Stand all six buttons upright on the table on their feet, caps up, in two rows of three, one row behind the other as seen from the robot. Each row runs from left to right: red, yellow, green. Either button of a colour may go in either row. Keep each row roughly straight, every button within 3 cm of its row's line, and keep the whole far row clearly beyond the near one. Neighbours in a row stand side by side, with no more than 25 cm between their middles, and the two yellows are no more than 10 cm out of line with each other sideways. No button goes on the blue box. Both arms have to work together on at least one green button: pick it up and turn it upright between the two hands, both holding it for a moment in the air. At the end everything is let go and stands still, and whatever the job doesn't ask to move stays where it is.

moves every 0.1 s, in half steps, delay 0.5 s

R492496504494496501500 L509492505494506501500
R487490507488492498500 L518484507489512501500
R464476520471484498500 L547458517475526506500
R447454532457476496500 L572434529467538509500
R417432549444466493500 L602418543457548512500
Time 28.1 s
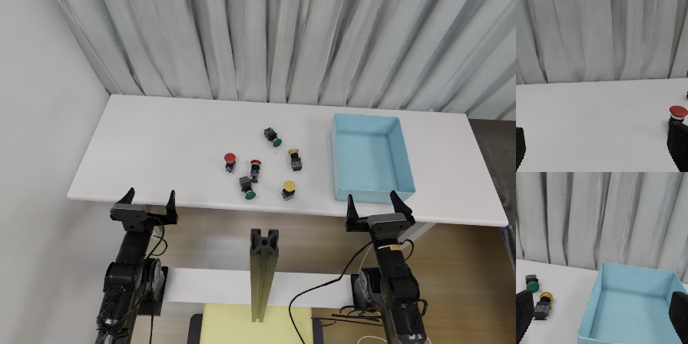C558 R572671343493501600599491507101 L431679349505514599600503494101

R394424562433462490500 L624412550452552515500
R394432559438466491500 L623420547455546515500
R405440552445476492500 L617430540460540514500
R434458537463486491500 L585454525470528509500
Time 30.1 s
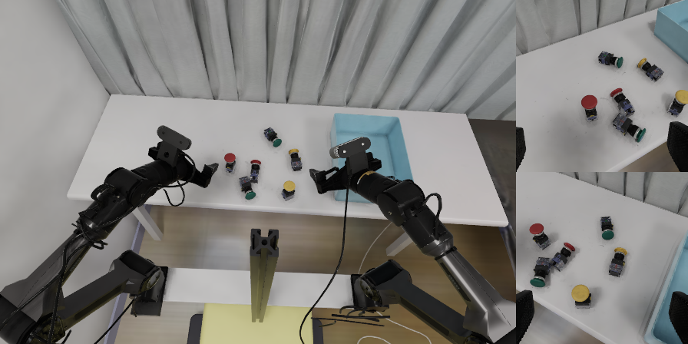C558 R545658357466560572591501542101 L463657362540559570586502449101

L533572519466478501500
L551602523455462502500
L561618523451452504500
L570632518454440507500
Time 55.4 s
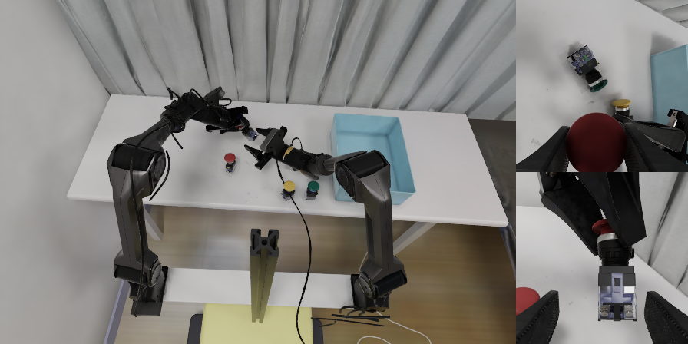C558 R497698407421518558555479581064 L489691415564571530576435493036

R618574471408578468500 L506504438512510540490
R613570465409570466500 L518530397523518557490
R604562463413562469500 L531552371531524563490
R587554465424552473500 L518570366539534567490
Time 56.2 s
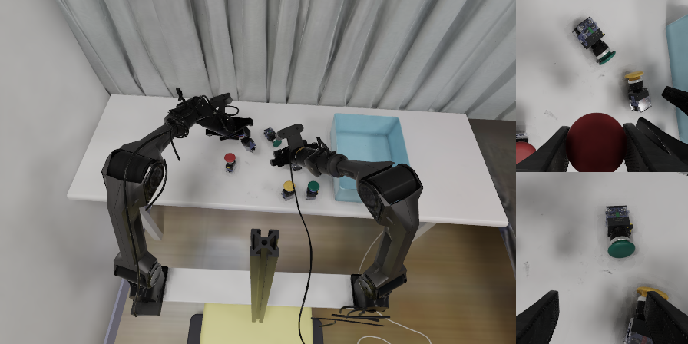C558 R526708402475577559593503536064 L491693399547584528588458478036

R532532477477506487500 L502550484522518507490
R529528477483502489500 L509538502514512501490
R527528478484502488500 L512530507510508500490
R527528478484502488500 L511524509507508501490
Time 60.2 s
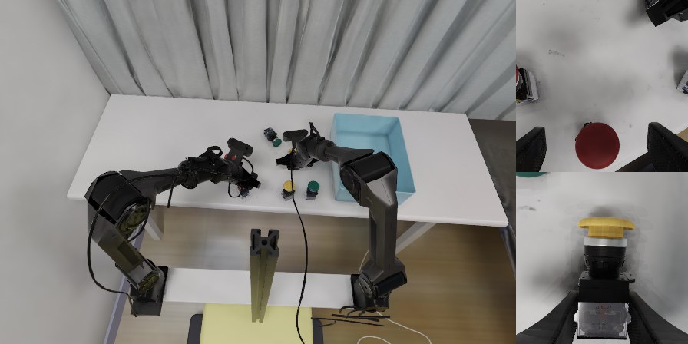C558 R535727403495594534599500515034 L491701381532586540587490452071

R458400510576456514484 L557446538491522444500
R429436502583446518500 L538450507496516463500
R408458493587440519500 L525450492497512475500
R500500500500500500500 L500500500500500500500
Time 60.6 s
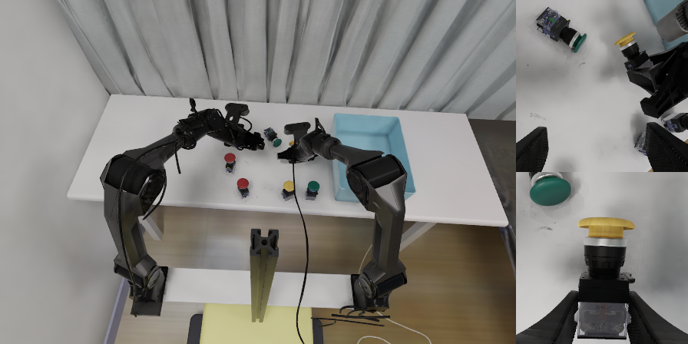C558 R535714404490589545598501520028 L500690402561575525576453455065

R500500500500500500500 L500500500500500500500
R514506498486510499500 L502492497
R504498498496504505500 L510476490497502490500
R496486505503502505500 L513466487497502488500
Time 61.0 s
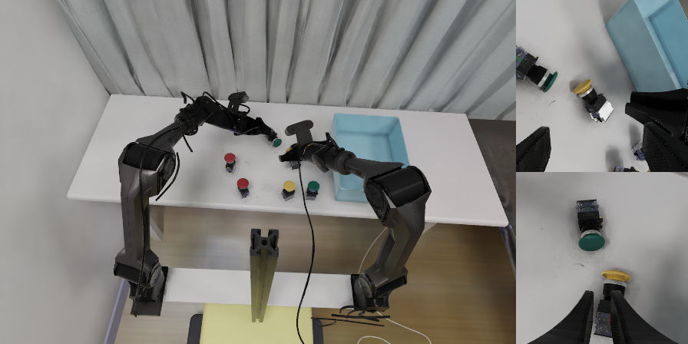C558 R527704404465561571588494548013 L505691409574564519564440452065

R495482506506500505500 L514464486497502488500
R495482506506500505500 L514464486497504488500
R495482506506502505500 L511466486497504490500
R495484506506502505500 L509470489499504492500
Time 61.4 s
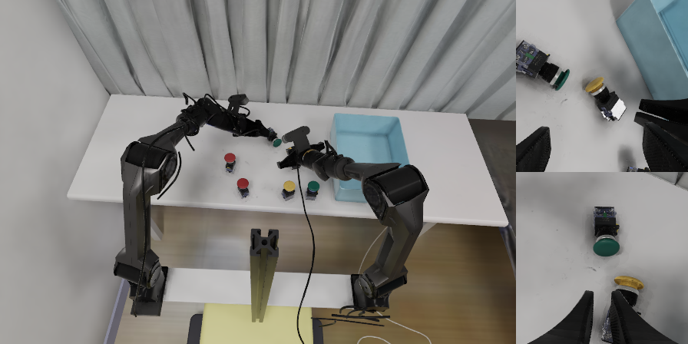C558 R528706403468566568588495547013 L503695411571567520567443452065

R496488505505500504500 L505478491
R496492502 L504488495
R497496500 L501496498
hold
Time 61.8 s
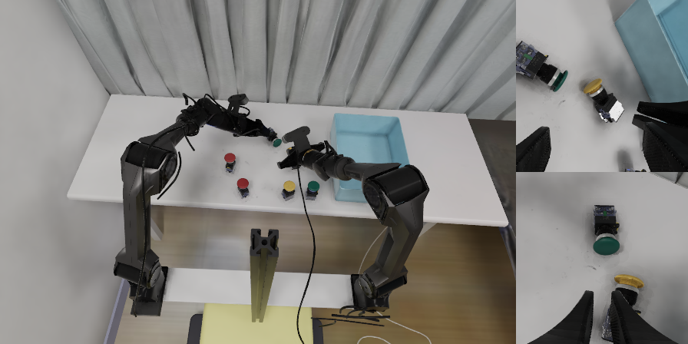C558 R528706403468566568588495547013 L504693410573566520566441453065

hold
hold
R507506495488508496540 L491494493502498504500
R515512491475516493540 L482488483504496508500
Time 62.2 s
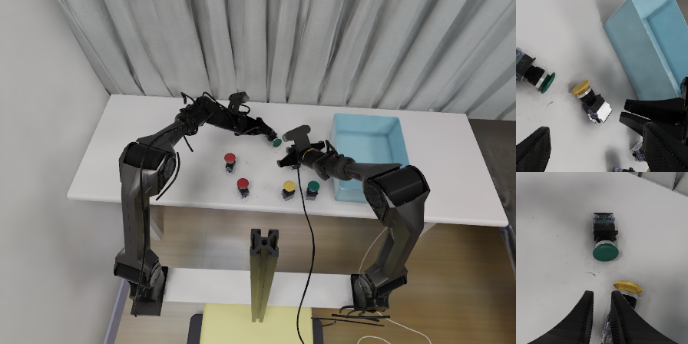C558 R527704404467564569589496546013 L505690409575564519564439453065

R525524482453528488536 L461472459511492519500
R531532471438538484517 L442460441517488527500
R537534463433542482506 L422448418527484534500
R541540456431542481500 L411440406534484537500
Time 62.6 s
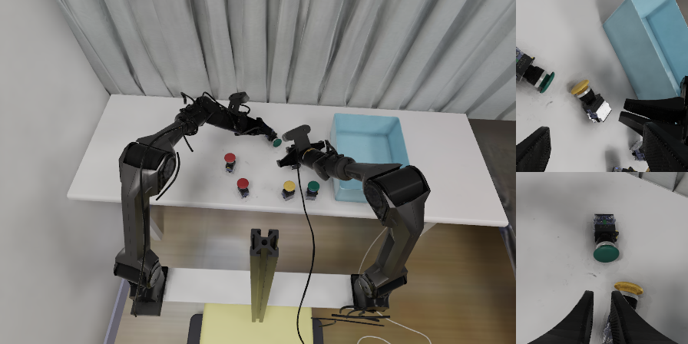C558 R527704404467564569589496546026 L505690409575564519564439452065

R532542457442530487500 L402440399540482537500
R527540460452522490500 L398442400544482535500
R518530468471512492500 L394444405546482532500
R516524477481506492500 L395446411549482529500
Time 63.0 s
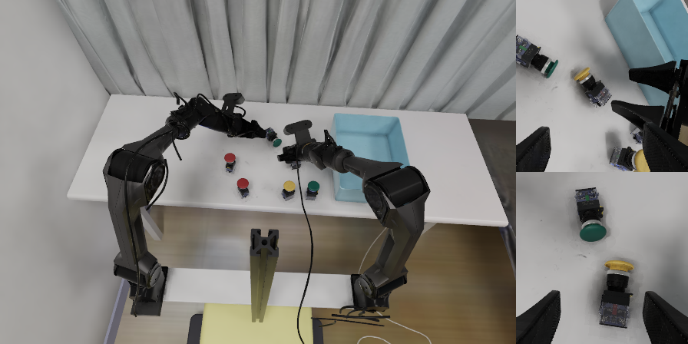C558 R532705402483581556596501529062 L497682398567570526571451450065

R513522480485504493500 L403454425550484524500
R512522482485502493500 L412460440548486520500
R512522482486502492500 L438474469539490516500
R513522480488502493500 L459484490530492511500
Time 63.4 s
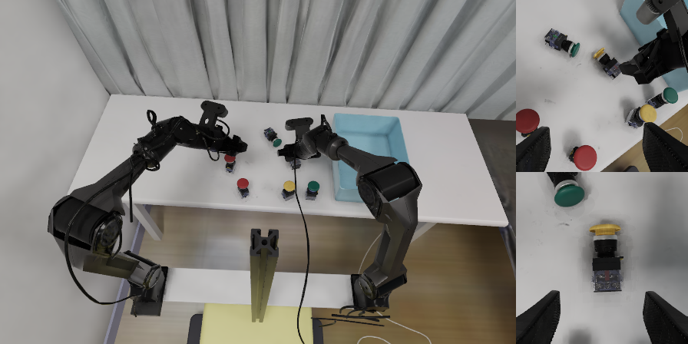C558 R534708398492592539599502515062 L479666374551572547581479446065

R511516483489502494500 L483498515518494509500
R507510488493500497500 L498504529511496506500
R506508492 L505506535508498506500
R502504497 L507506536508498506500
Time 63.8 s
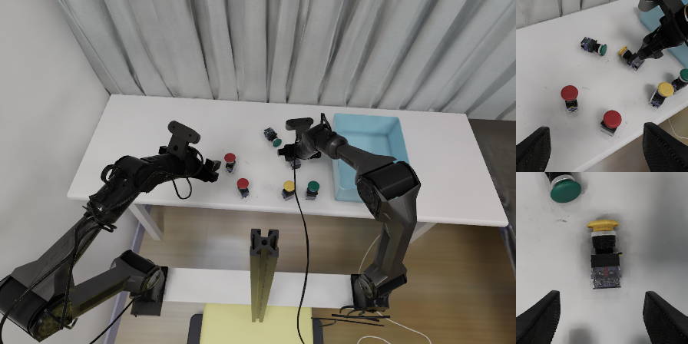C558 R534708398493593537599502514062 L466659360542564564585496447065

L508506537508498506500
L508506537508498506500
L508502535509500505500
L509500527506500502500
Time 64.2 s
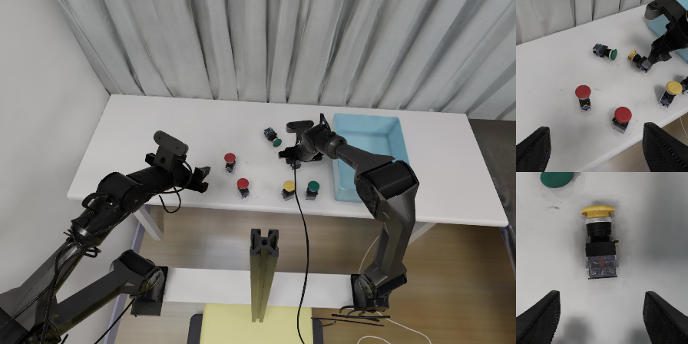C558 R536710396495594533599500513062 L463658357541561568586499449065

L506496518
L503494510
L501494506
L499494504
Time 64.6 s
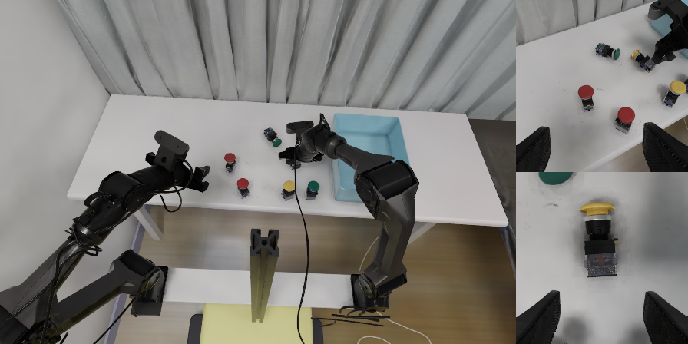C558 R536710396495594533599500514062 L463658359539561569586502449065

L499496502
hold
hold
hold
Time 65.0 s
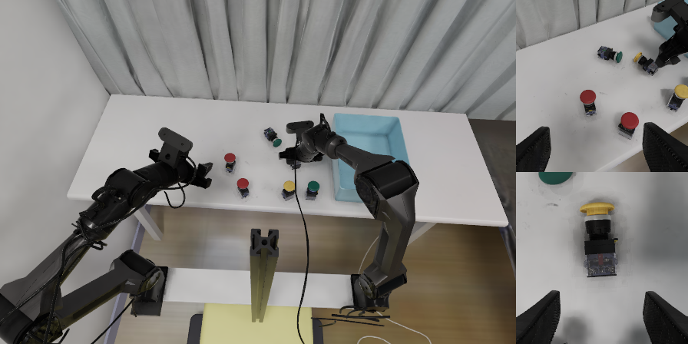C558 R536710396495594533599500514062 L464658361539561569586503449065

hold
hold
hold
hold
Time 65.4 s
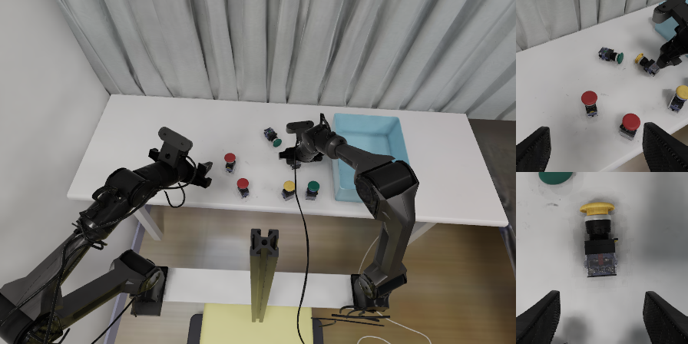C558 R536710396495594533599500514062 L463658361539560570586503449065

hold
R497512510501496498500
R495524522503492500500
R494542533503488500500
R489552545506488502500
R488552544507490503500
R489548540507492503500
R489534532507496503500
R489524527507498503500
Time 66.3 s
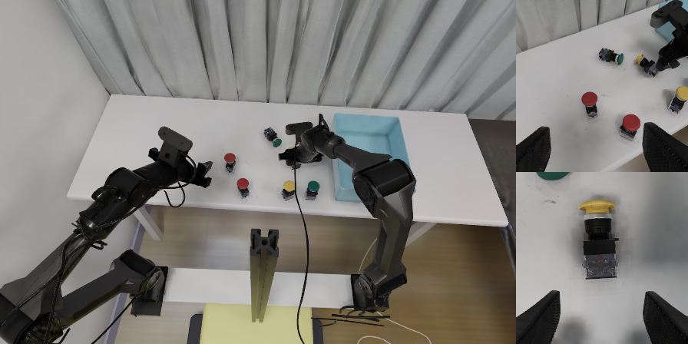C558 R536716398495595531598499518062 L463658361539560570586503449065

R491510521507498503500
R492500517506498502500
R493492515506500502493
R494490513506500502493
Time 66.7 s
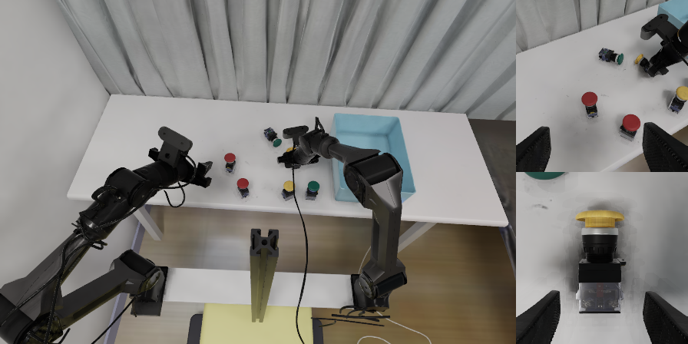C558 R535725402494595531598500521062 L463658361539560570586503449065

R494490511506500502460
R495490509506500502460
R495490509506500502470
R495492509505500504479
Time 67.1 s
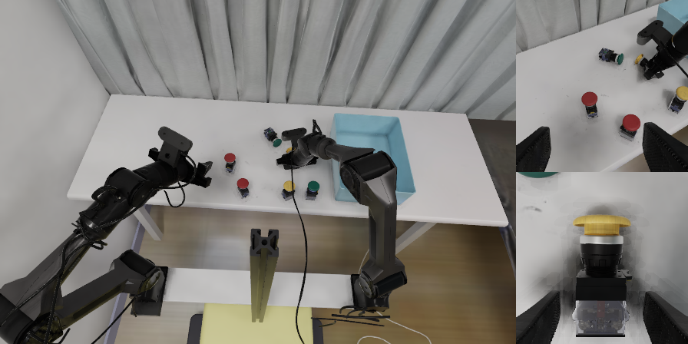C558 R535728404493595532598500522057 L463658361539560570586503449065

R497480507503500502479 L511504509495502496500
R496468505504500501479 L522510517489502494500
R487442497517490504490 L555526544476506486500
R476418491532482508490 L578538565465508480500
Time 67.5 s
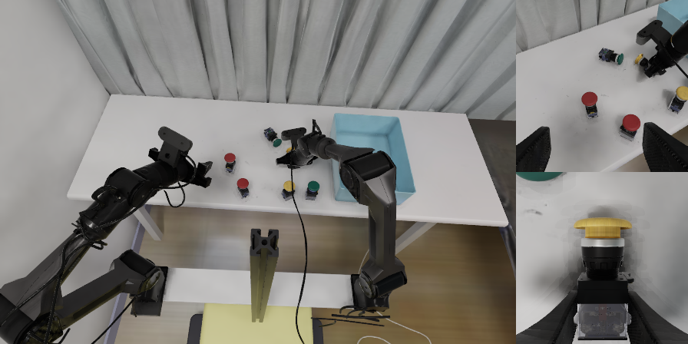C558 R534728404493594532598500522034 L463658361539560570586503449065

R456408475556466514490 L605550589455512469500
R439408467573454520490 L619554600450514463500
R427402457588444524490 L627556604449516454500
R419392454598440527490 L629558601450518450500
